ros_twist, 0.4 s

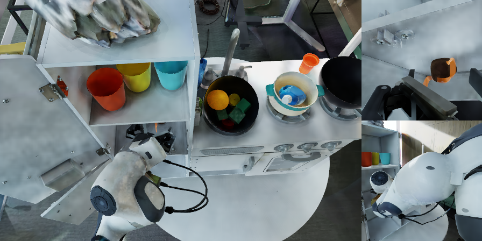R 715 276 -56, 78 -26 -57, 34 94 4, 74. Camera 364 201 682, 45 1 -89, 1 -100 0

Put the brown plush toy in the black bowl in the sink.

twist: {linear: {x: 0.058, y: -0.019, z: -0.023}, angular: {x: 0.01, y: 0.00, z: 0.00}}
gripper: {position: 0.074}
